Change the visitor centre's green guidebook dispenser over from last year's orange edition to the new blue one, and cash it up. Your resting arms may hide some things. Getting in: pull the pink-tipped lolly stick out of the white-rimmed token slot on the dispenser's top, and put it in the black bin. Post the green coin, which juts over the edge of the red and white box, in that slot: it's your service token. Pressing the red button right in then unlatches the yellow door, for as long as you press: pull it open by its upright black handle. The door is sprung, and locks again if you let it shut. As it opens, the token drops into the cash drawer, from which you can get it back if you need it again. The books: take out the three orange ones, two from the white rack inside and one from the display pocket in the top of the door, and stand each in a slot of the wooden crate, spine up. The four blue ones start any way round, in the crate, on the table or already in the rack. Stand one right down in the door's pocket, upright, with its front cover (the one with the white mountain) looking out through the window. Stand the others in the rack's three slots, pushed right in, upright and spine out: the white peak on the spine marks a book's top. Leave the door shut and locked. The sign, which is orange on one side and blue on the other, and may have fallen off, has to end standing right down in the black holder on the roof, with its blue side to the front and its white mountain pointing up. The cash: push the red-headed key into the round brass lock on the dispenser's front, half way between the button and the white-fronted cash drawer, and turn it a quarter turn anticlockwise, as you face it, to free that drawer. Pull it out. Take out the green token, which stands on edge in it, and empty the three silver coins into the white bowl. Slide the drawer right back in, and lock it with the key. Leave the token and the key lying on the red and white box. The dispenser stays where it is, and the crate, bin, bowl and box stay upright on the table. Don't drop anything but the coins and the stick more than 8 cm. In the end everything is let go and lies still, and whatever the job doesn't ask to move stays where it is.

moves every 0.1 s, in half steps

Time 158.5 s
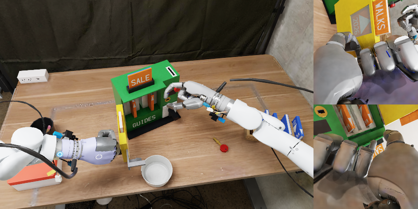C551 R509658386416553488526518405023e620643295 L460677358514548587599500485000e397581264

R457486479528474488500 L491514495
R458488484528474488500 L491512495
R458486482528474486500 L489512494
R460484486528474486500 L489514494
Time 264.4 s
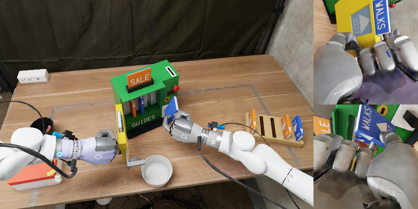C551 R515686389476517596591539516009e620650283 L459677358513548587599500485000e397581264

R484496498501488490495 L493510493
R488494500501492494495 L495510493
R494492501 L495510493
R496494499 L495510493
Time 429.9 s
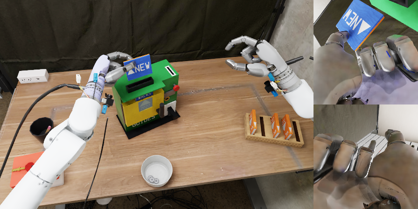C551 R555611391405524521498563422027e638619293 L481625402588522543454514588005e414639265

R536514514484504510500e502514486 L502512502512492514498
R538516514485504508500e500516488 L504518501510492512498
R531510511489502508500 L504516501509494509498
R523506508493502505500 L504520499503498505498
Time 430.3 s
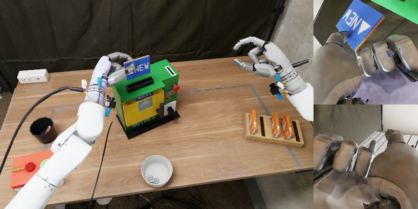C551 R561613393404520521493555417027e638620291 L481627403584525549449504586005e415640264

R515506506493502503500 L502522498
R512508504493502503500 L502522498500500502498
R510508503 L502520500
R510508503496502501500 L502520500502498502498
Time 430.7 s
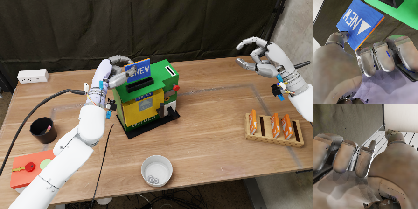C551 R563613394404518521491552415027e638620290 L481630403583526549449502586005e415641264

R512504504495502503500 L500520500
R510506501e499512492 L502518498
R504506501e497512493 L502510498
R506502503 L502504498
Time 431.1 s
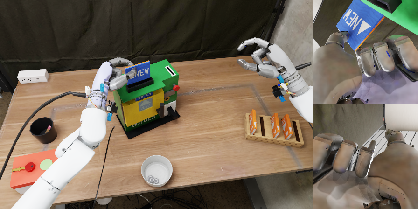C551 R565614394404517521490551414027e638622290 L481632403583526550448502585005e416642264

R504500503
hold
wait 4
L502504502496496497498
L503506505494492497498
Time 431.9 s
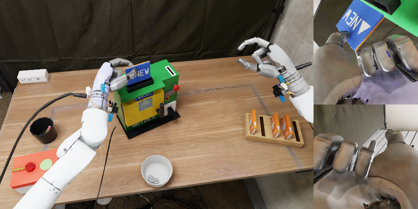C551 R565614395404517522490551414027e638622289 L481633403582526551446503584005e416642264

L506504503496494497498
L504500501
hold
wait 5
L502498500497500506498
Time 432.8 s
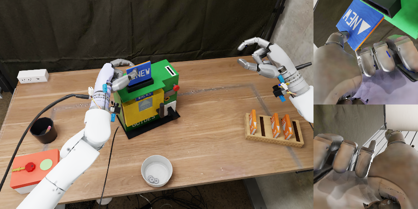C551 R565614395404517522490551414027e638622289 L482633403581527552445505583005e417643264

L502496502494500511498
L504494503494502511498
L506496503497502510498
L504504501
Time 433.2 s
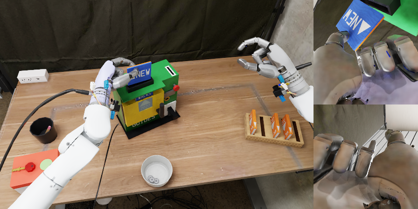C551 R565614395404517522490551414027e638622289 L483633404579534551445504583005e416641266

L502506500
L502508500
L504510503
L504508501500500498498
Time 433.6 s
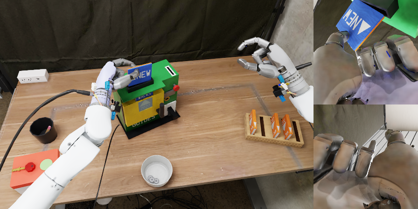C551 R565614395404517522490551414027e638622289 L483635404579534551445504583005e416641266

L502506500503500496498
L498506498503500492498
L496508497503500492498
L494512497503500490498
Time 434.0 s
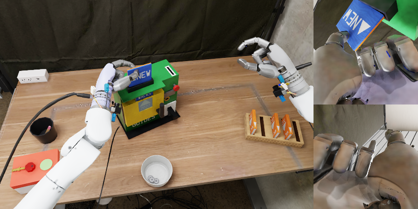C551 R565614395404517522490551414027e638622289 L483635404581529552445504583005e417642265

L495512495503500490498
L496512497
L498506500
hold
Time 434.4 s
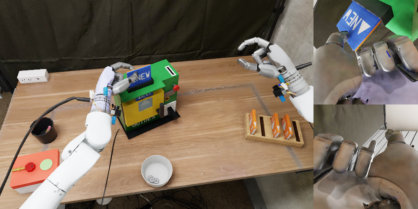C551 R565614395404517522490551414027e638622289 L482637403581526552445505583005e418644264

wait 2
L500510500
L500522500
L500522498500500500524
L500516498500500502524
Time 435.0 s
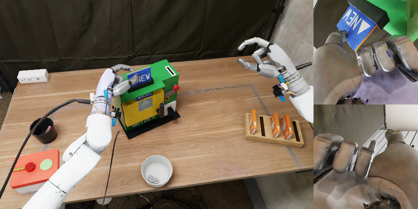C551 R565614395404517522490551414027e638622289 L482639403582526552445505584016e418645263

L500504500500500500513
hold
hold
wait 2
L493480495
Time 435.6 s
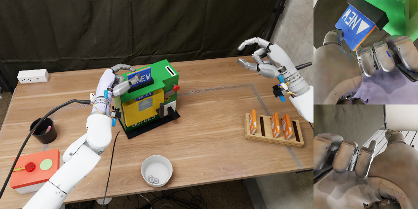C551 R565614395404517522490551414027e638622289 L482639403582526552445505584023e418644263

L485458490
L473446476502500502512
L469450465502500502512
L465466448500500500522
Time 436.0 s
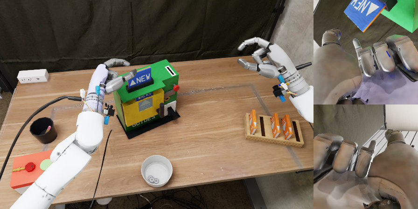C551 R565614395404517522490551414027e638622289 L478630398582525552446505584037e413640259

L465476438500500500518
L475488454500500502508
L480490459500500502509e471466461
L482492457500500500509
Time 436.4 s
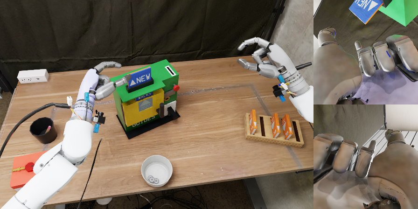C551 R565614395404517522490551414027e638622289 L473626388582525552446505584055e407635250

L484492459500500502505
L487498466
L489496476
L493498481
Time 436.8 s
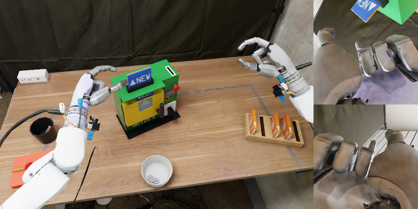C551 R565614395404517522490551414027e638622289 L470625382582525551446505584057e403630244

L494498483
L494498483
L494498483
L494498485
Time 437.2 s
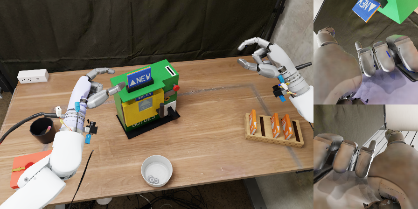C551 R565614395404517522490551414027e638622289 L469625379582525551446505584057e402627241

L494498485
L496498487
L499498494e503508490
Le505512495
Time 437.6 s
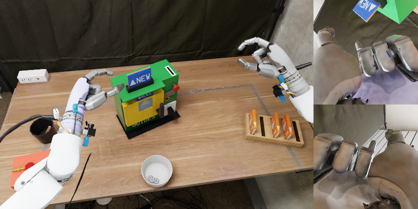C551 R565614395404517522490551414027e638622289 L469624377582525551446505584057e402626239

hold
hold
hold
hold
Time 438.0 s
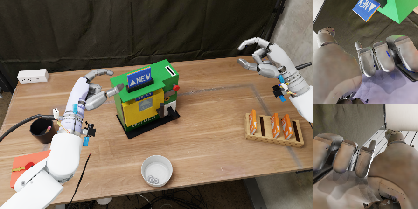C551 R565614395404517522490551414027e638622289 L469624377582525551446505584057e402627239

hold
hold
hold
hold
